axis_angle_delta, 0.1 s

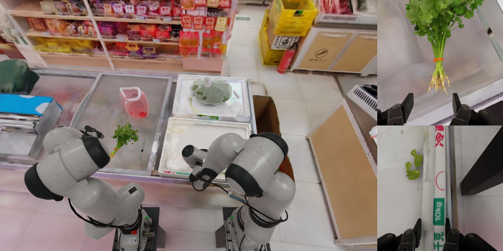R 258 -110 69, -3 -34 -94, -99 10 -1, 37. L 385 550 169, 23 -13 -97, -50 -87 0, 61. Camera -151 -2 1255, 55 1 -83, 0 -100 -1

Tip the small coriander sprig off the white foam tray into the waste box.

right position: 0.2 0.3 -0.6; rotation: -0.84 -0.13 0.53 0.2; gripper: 0.0
left position: 0.0 0.0 0.0; rotation: -0.86 0.47 -0.20 0.1; gripper: 6.2
